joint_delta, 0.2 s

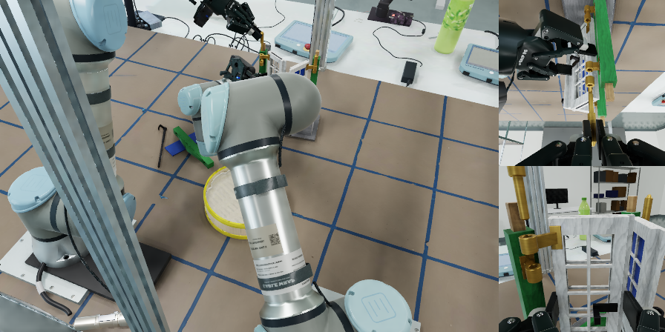R joints 132 -38 84 -191 -158 33, 637 42 181, 84 -49 -23, -50 -86 0, 70. L joints -83 -109 -84 -80 38 275, 647 105 320, 6 -78 -62, 100 7 0, 9. Camera -367 -279 928, 63 26 -73, 37 -93 0

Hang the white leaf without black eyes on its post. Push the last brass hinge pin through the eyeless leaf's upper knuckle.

R500504500495500499460 L500500500500500500491
